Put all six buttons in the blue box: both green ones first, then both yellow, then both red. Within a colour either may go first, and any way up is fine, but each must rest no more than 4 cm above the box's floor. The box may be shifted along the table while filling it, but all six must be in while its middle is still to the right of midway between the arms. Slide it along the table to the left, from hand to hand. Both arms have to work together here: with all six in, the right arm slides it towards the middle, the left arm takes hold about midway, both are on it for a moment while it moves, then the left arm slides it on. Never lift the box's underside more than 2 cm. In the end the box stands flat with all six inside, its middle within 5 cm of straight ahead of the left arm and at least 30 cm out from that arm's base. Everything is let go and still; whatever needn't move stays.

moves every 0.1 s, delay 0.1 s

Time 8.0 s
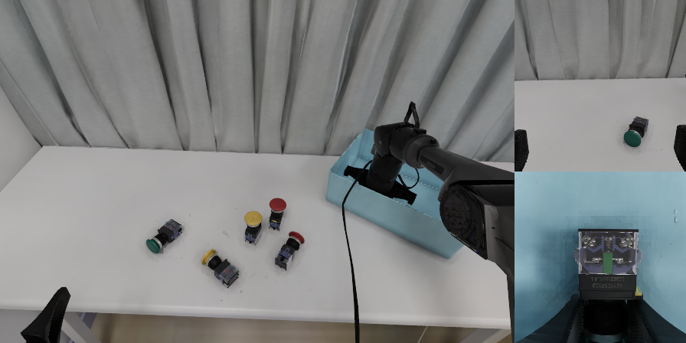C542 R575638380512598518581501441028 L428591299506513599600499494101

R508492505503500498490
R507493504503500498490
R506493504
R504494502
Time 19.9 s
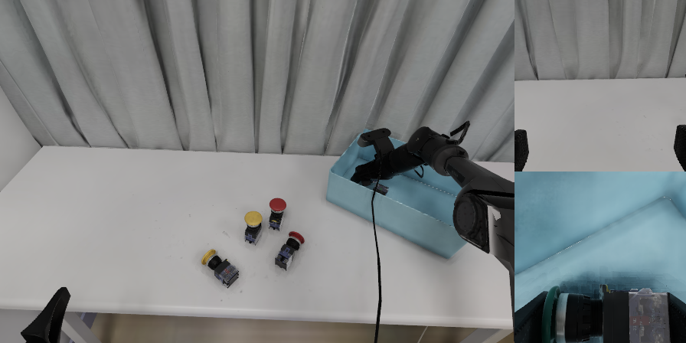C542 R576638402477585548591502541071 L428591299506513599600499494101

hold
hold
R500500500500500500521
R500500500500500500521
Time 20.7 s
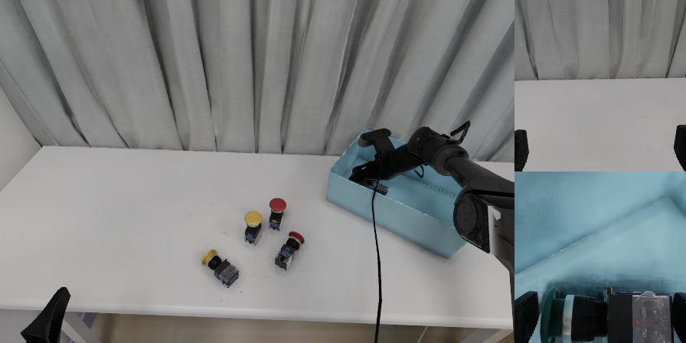C542 R576638402477585548591502541090 L428591299506513599600499494101

hold
R499483499
R499465498502500500500
R494442487502502499500
R490425478503504498500
R479433458498504498500
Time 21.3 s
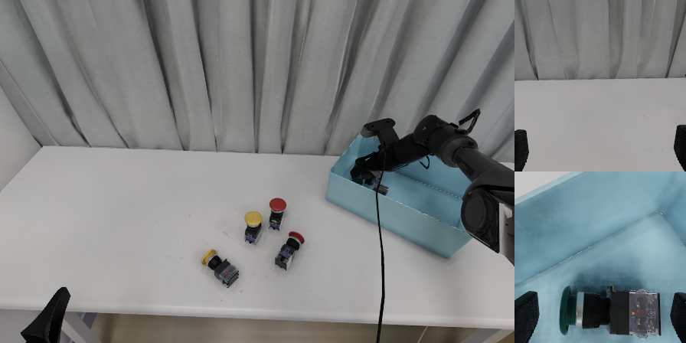C542 R576622400478584550592500539090 L428591299506513599600499494101

R468449442493503499500
R459475428487502499500
R456493421484501498500
R456509418482501496494
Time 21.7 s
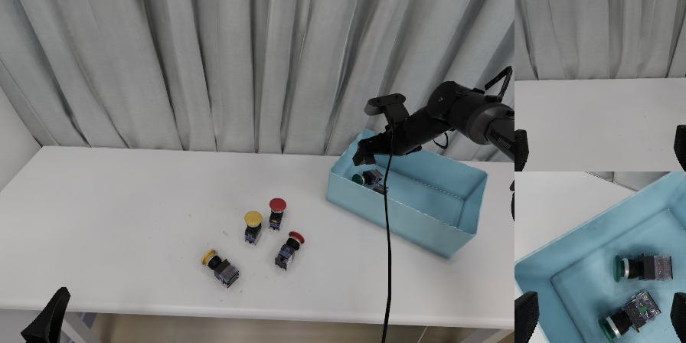C542 R567605383480587546593502537090 L428591299506513599600499494101

R458518418481501495494
R459527418481501494487
R460532418480500493490
R461536417480499492488
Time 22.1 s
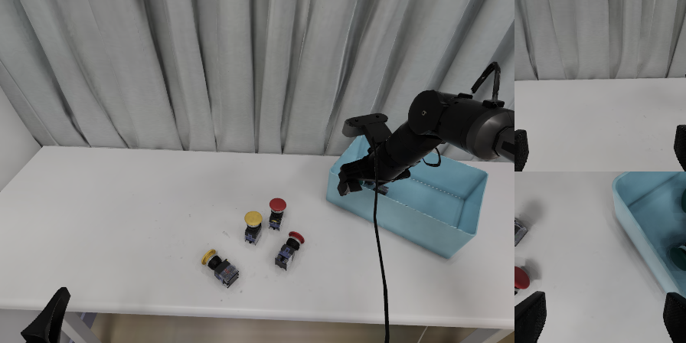C542 R552605357483594531593505535078 L428591299506513599600499494101

R462537417481498491492
R464538416482497490494
R465538415482496489500
R469538418483495488500
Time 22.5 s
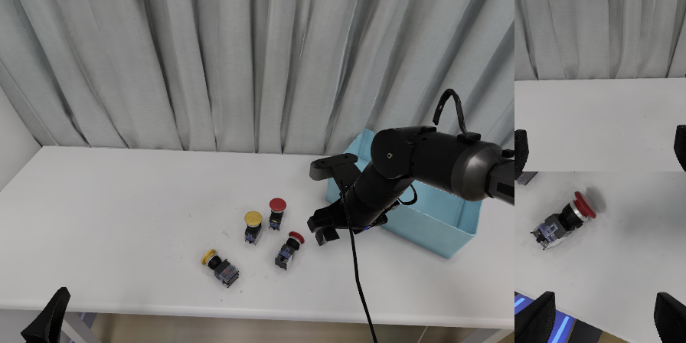C542 R536611331487598516593507537067 L428591299506513599600499494101

R472537421484494487500
R479534433487494487500
R486531443488495488500
R497525464491496489500
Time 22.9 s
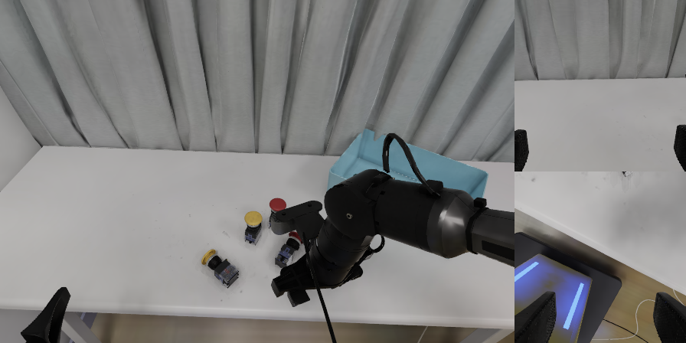C542 R523616308491600504591506542066 L428591299506513599600499494101

R507522479493498490500
R512519488494499491500
R513519491495499491500
R513519491495499491500
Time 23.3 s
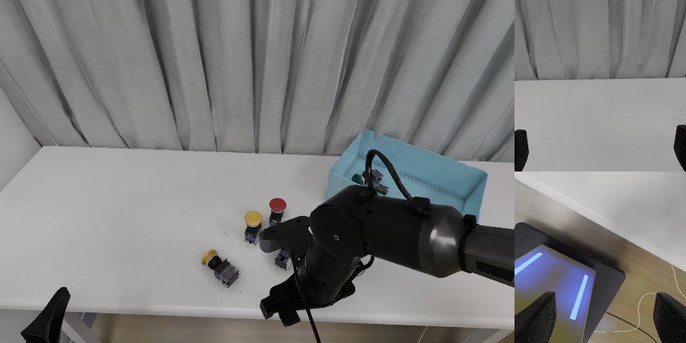C542 R520617304492600502590506543066 L428591299506513599600499494101

R513519491495498491500
R511517493495498492500
R508512496496499494500
R504506497498499496500
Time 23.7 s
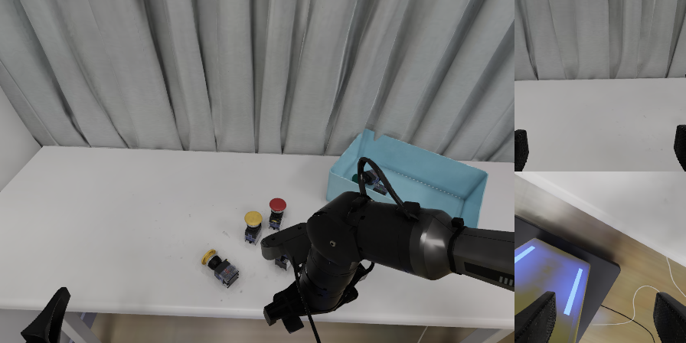C542 R523621302497600499590503543066 L428591299506513599600499494101

R502502498
hold
hold
hold
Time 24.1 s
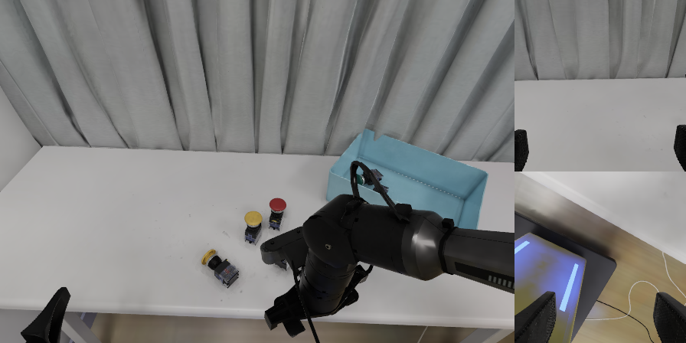C542 R523622302500600498590501544066 L428591299506513599600499494101

hold
R518501500
R536501499500500499500
R558501497499495499500
R570500499498490499500
R565500499498489500500
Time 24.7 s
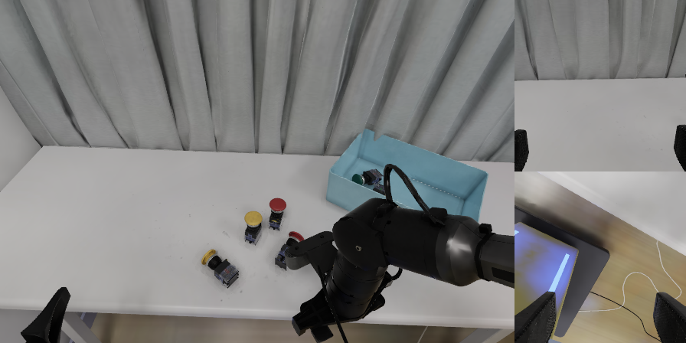C542 R536622300502600495589500545066 L428591299506513599600499494101

R556501499499490500500
R534500499500494500500
R516500500500496500500
R505500500
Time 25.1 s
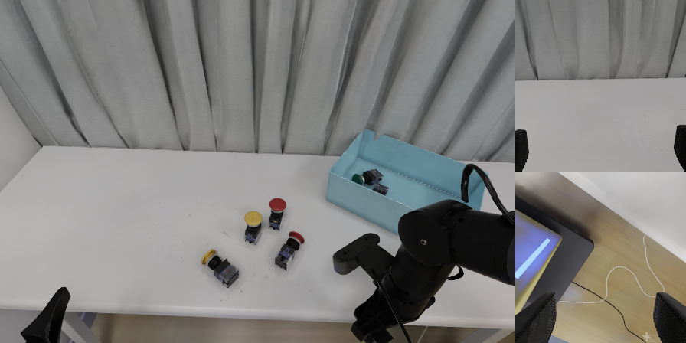C542 R552622299502600494585501553066 L428591299506513599600499494101

R502501500
R502501500
R502501500
hold
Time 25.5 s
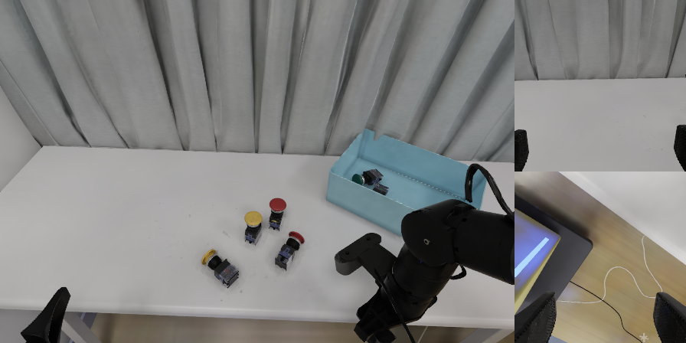C542 R553622299502600494584501554066 L428591299506513599600499494101

hold
hold
hold
hold
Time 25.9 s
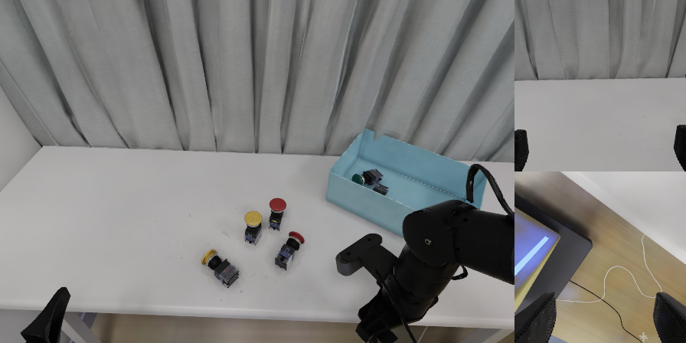C542 R553622299502600494584502554066 L428591299506513599600499494101

R511500500500503499500
R523500499501505499500
R530500498502515499500
R530500498502523499500
R528500499502531500500
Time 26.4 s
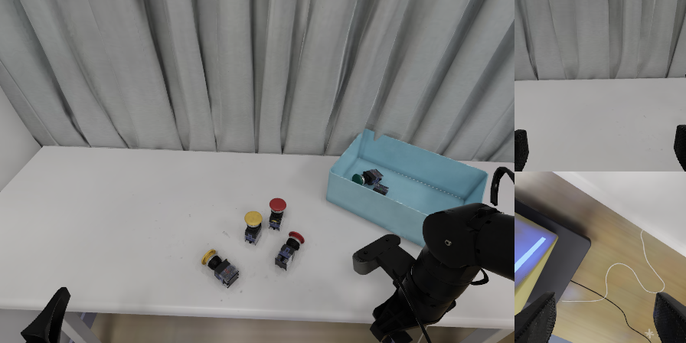C542 R560622298502600495589501545066 L428592299506513599600499494101

R528500500503536501500
R526500500503535502500
R524500500502532502500
R519500500502527501500
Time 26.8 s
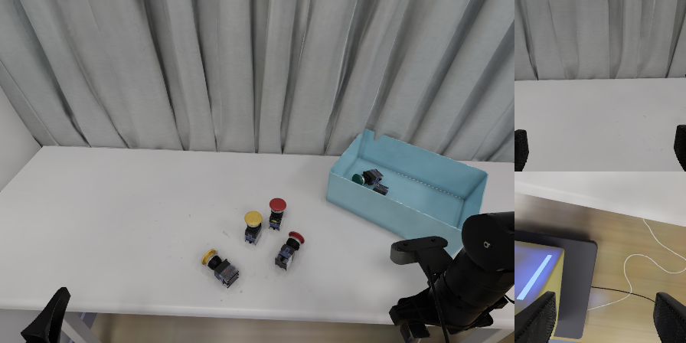C542 R569622297501600496599500511066 L428592299506513599600499494101

R516500500502523501500
R509500501501515501500
R504500502501508501500
R500501502501503501500
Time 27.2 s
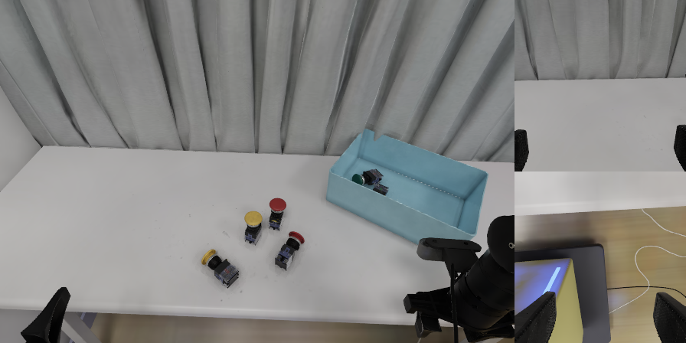C542 R575622297500600498599500489066 L428592299506513599600499494101

R499501502
R498500502
R498500502
R499500501
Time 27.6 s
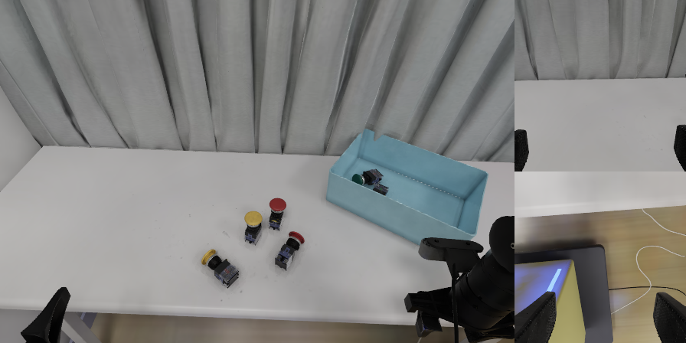C542 R575622297499600498599500488066 L428592299506513599600499494101

R499500501
hold
hold
hold
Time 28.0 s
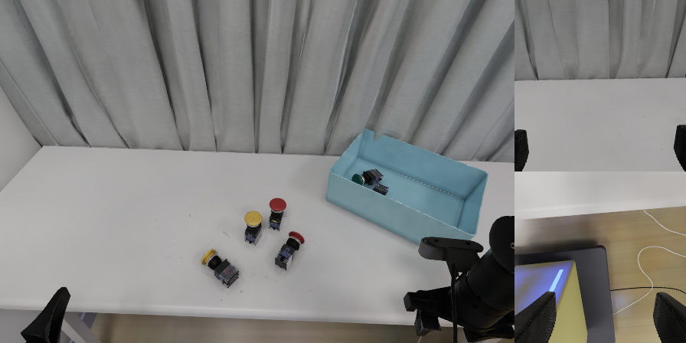C542 R574622297499600499599501487066 L428592299506513599600499494101

hold
R487498509
R475496517500498502500
R456492531502495502500
R444490540503492501500
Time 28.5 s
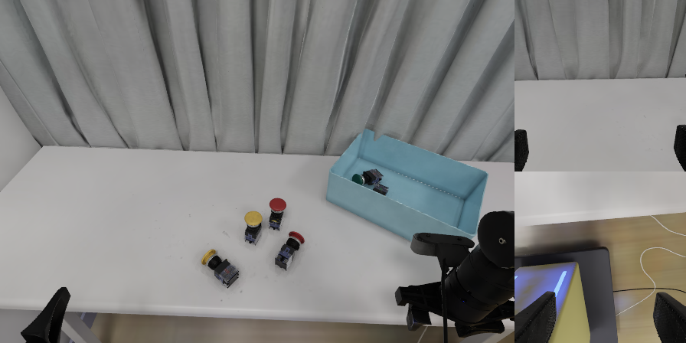C542 R570621300498600499599501488066 L428592299506513599600499494101

R435488545504492499500
R432487546505494498500
R432486546507497497500
R434485546508499496500
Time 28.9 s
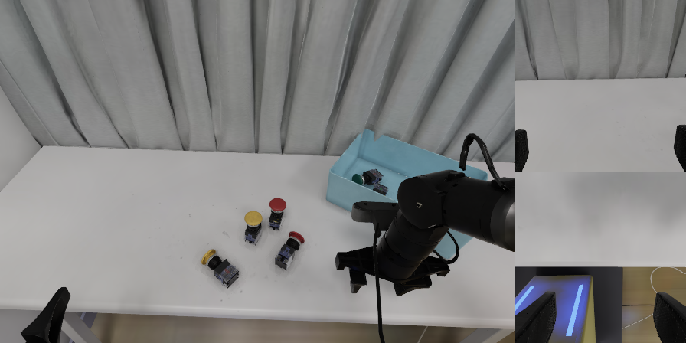C542 R546619317499600504600502496066 L428592299506513599600499494101

R434483547510501496500
R434482548512502497500
R435480548514503498500
R435477549516503499500
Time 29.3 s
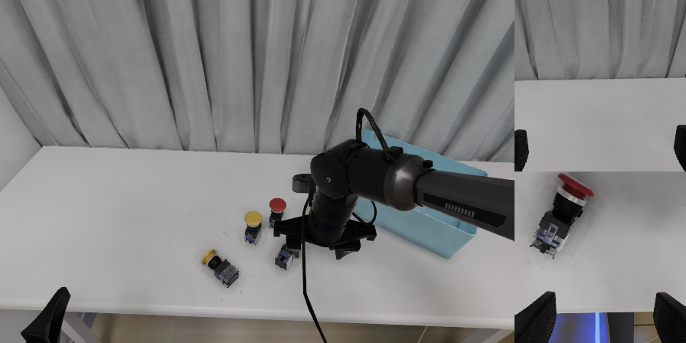C542 R527617331502599512600498494066 L428592299506513599600499494101

R440475546517504500500
R444473544517504502500
R454473537516503502500
R462471532514502503500
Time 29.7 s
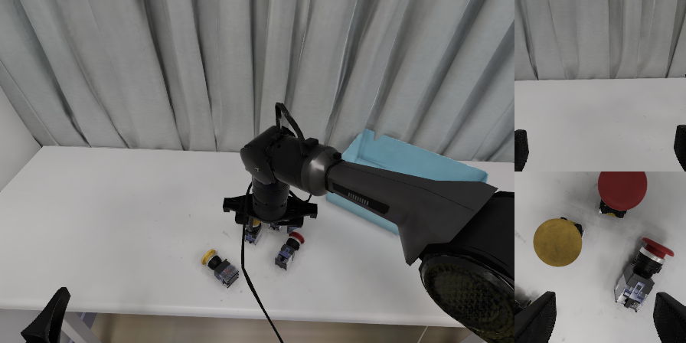C542 R507617345504597523599498490066 L428592299506513599600499494101

R478472521511501502500
R491472513509500502500
R498472508508499501500
R500471507508499501500
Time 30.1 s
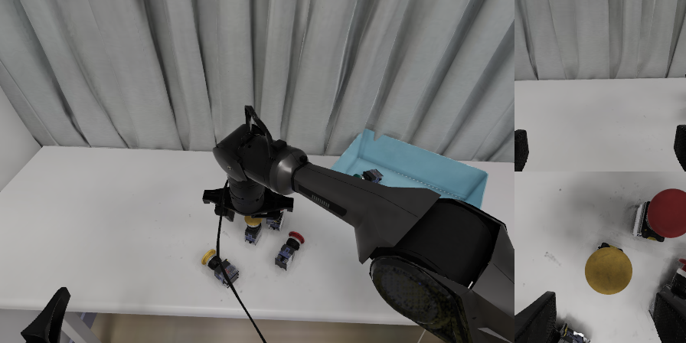C542 R499618350504596527599499487066 L428592299506513599600499494101

R500471507508499501500
R499471507508499502500
R499473506507499502500
R499479504505499502500
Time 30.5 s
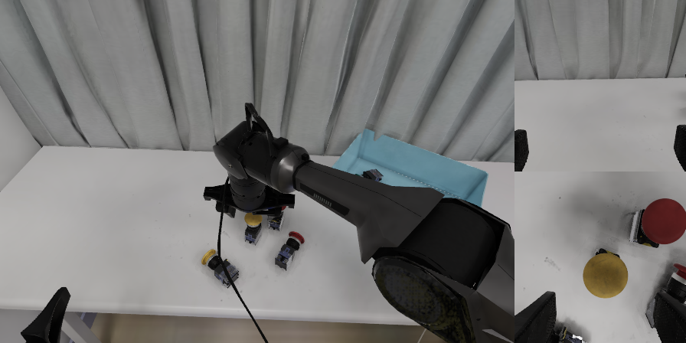C542 R500615351505595530599499487066 L428592299506513599600499494101

R499488503
R499497501
hold
hold
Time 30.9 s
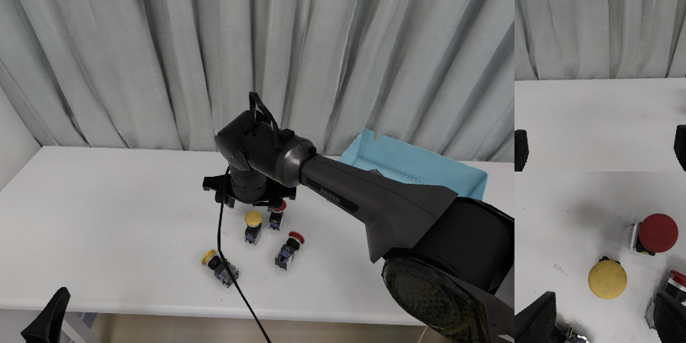C542 R499611352503594534599501488066 L428592299506513599600499494101

hold
R502513503
R503525506501500499500
R502537509
R502545511
R502542510
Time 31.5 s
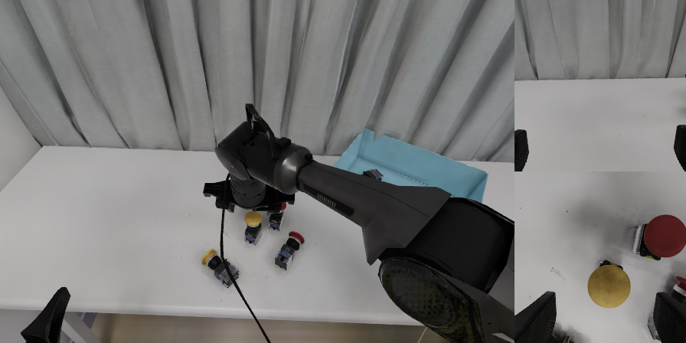C542 R499618353503594535599500490066 L428592299506513599600499494101

R503535509498501499500
R504521507
R504512505
R503504505
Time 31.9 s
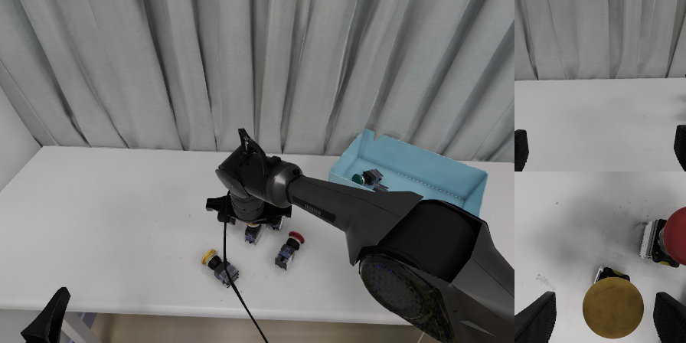C542 R500626354505594533599498489066 L428592299506513599600499494101

R502501504
R502501504
R502501504
R502501503
R501502502
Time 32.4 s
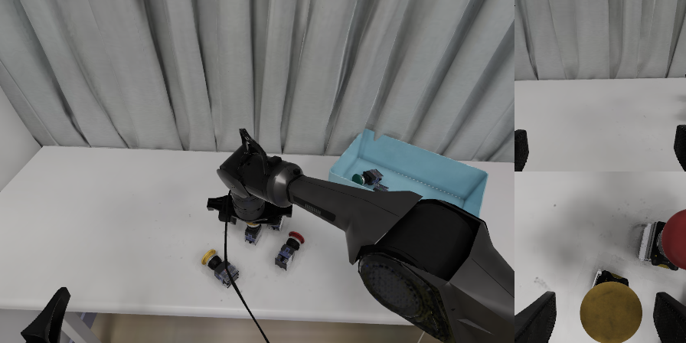C542 R500627355505594533599499489066 L428592299506513599600499494101

hold
hold
hold
hold
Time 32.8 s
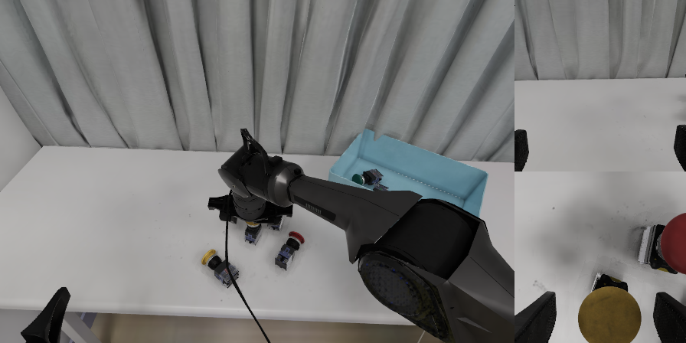C542 R500627355505594533599499489066 L428592299506513599600499494101

hold
R500500500500500500460
R500500500500500500460
R500500500500500500460
R500500500500500500464
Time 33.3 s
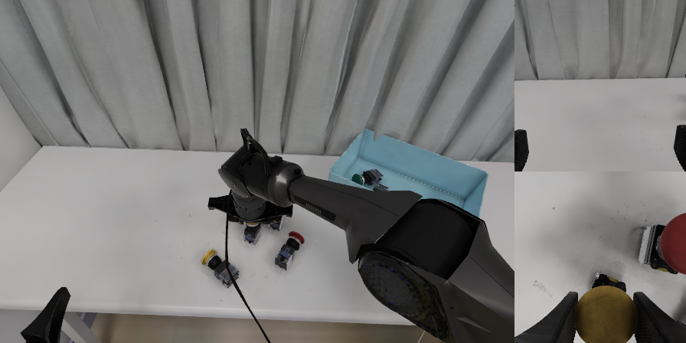C542 R500627355505594533599499489036 L428592299506513599600499494101

R500500500500500500464
R500500500500500500464
R501484496501501501490
R502467492502501502490
R514445490505502505490
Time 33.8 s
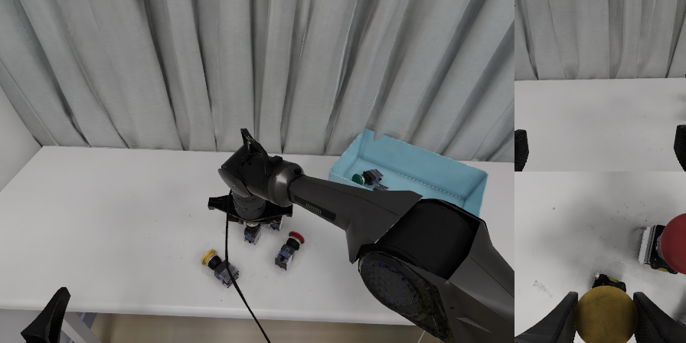C542 R500626355504594534599499488036 L428592299506513599600499494101

R526428489507502507490
R544429494508505506490
R559435502508508504490
R572449509506510502490
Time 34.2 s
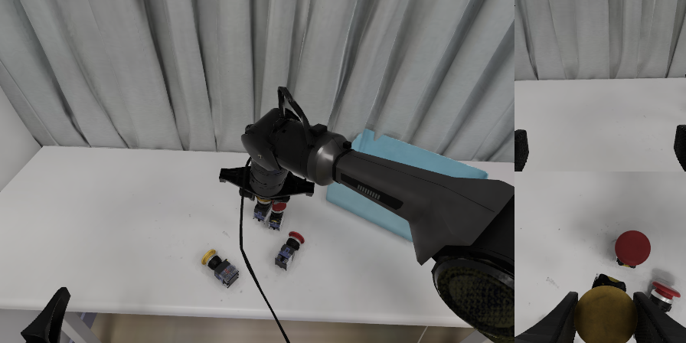C542 R511601354499590543598509483036 L428592299506513599600499494101

R578459513505511501490
R581468517505512500490
R581474519505513499490
R581480520505514498490
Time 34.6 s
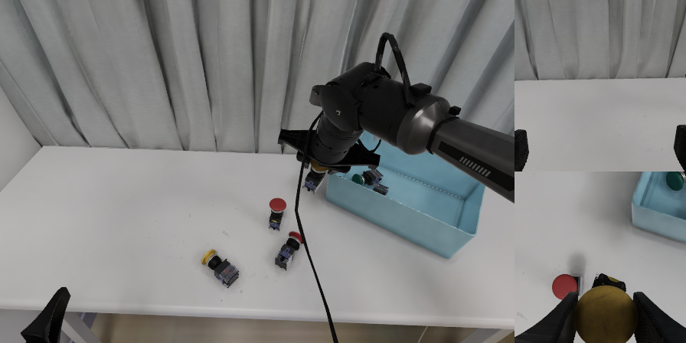C542 R538588360505587549594512469036 L428592299506513599600499494101

R582485522504514498490
R582496523503514497490
R583504525502513497490
R575521526499512497490
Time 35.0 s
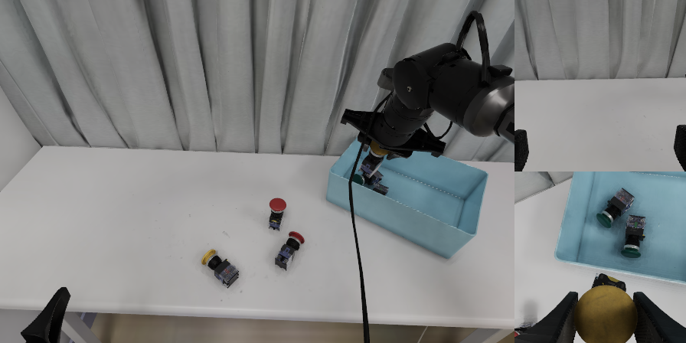C542 R562585364514586549588511455036 L428592299506513599600499494101

R569537527496510498490
R552559523492508499490
R539571519489505501490
R522572514489503502490
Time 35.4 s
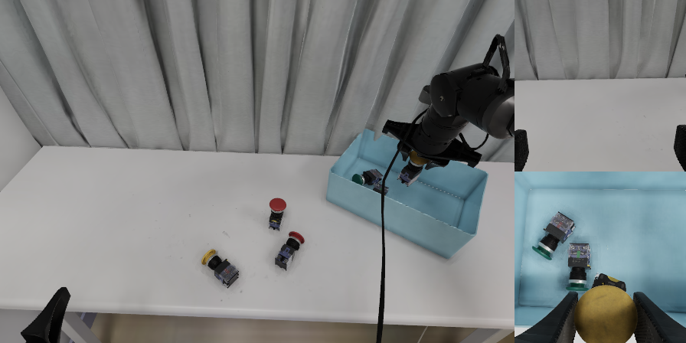C542 R585598370523589539582505442036 L428592299506513599600499494101

R511567511489502503490
R503552508493501502490
R500540507497500502490
R499521506
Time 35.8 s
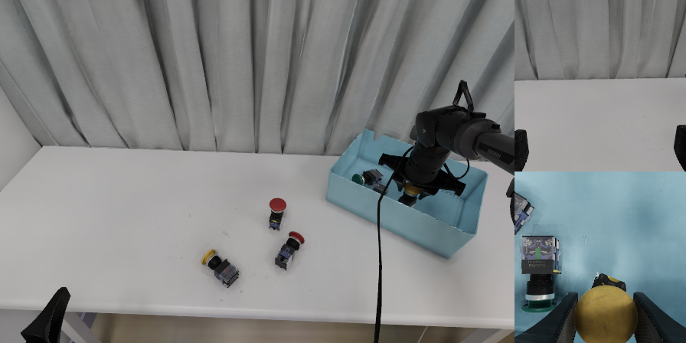C542 R590620371522594526580498440036 L428592299506513599600499494101

R499509504
R499504501
R498502500
R499502500
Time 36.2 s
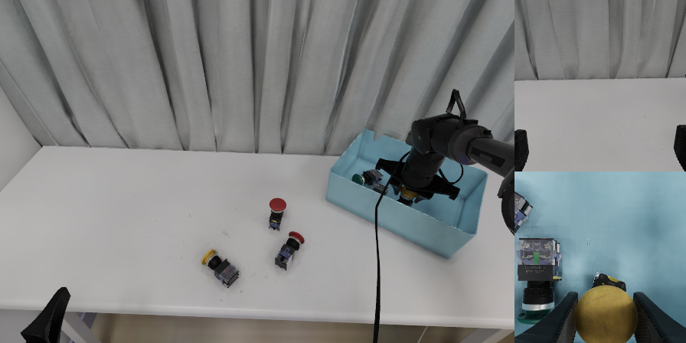C542 R590624373521594527580499440036 L428592299506513599600499494101

R499502499
R499502499
hold
hold
hold
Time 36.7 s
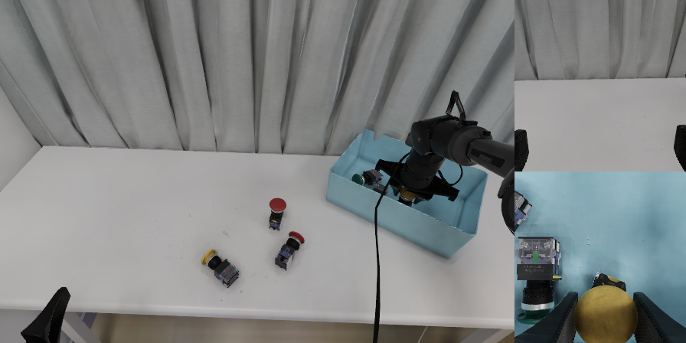C542 R590624372521594527580500440036 L428592299506513599600499494101

hold
R500499500500500500518
R500499500500500500518
R500499500500500500515
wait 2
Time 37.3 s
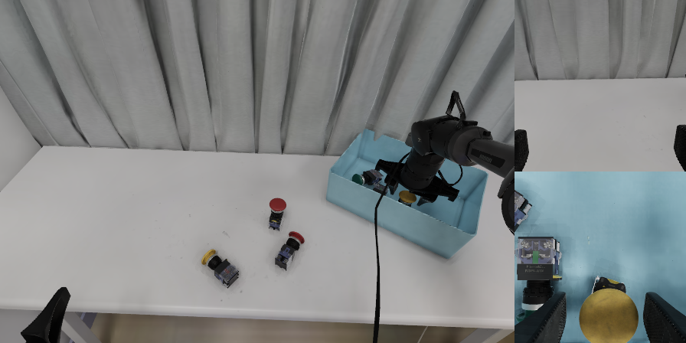C542 R590624372521594527580500440052 L428592299506513599600499494101

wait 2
R497484498501498500500
R494469495502497499500
R481454488503490498500
R468447481504484497500
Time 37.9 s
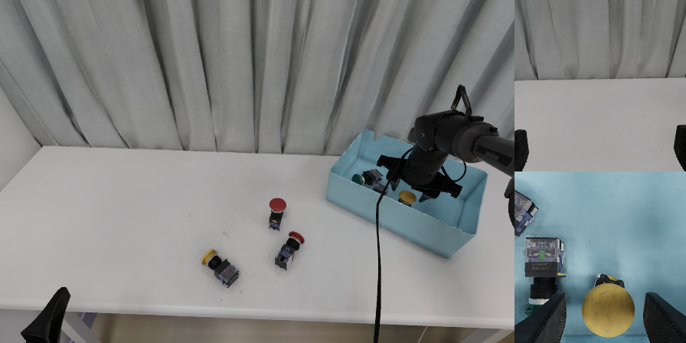C542 R589619372520593529580501441052 L428592299506513599600499494101

R447457473500477497500
R430471468496472498500
R421490465492469498500
R418502464490467497500
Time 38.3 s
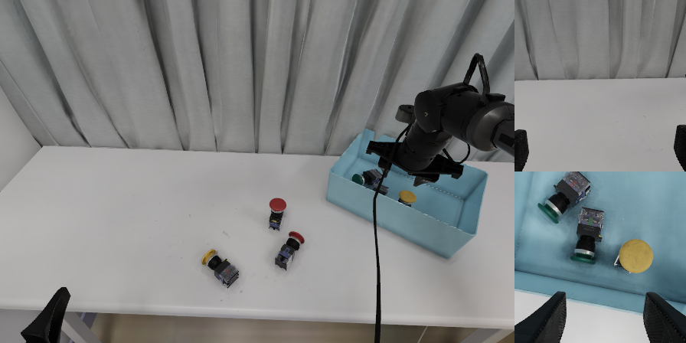C542 R573603365515592536592501461052 L428592299506513599600499494101

R418512464489465497500
R419518465488464497500
R419523465488464496509
R420526464487464496509
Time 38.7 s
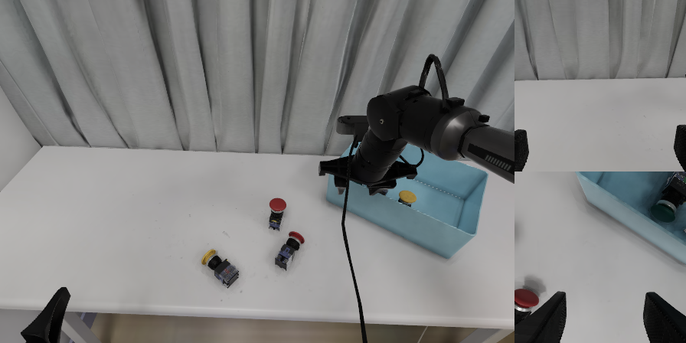C542 R547603355504595531600497498054 L428592299506513599600499494101

R420529464487464496509
R421531464487465496505
R420529465489466497500
R420527464490466497500
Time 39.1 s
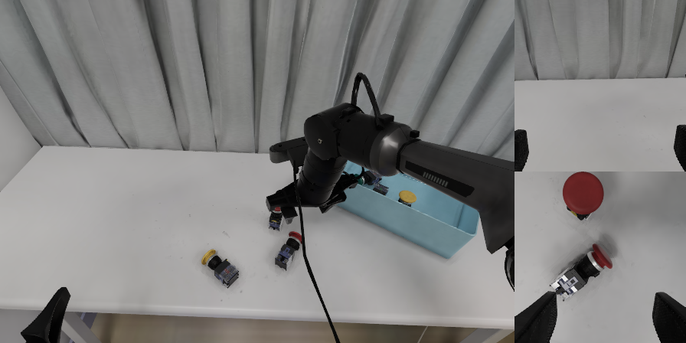C542 R522610344497598520593496536065 L428592299506513599600499494101

R424526465492469498500
R429524466493471498500
R442521471494477499500
R452517474494481499500
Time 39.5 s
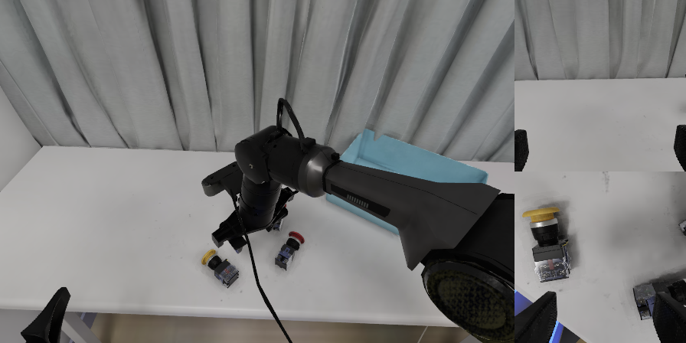C542 R497617336492599512576498565065 L428592299506513599600499494101

R471512482495489499500
R486508488496494499500
R495505491496497499500
R498504493497498499500
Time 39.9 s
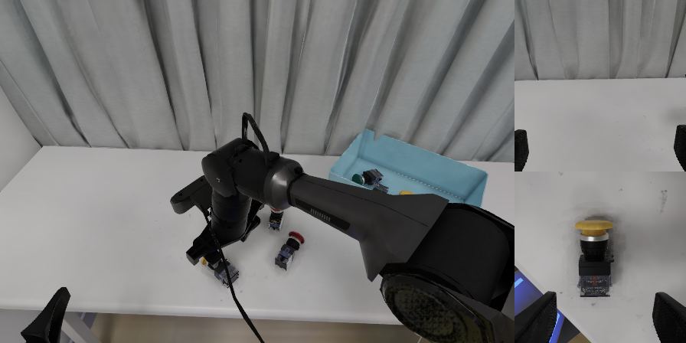C542 R488620332491599509568499574065 L428592299506513599600499494101

R498503493497499499500
R498504493497499499500
R498503493497499499500
R499502495
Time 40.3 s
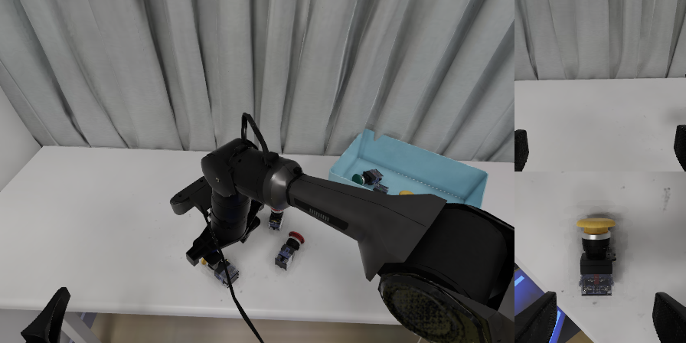C542 R488621331492599508568500574065 L428592299506513599600499494101

R499501497
hold
hold
hold
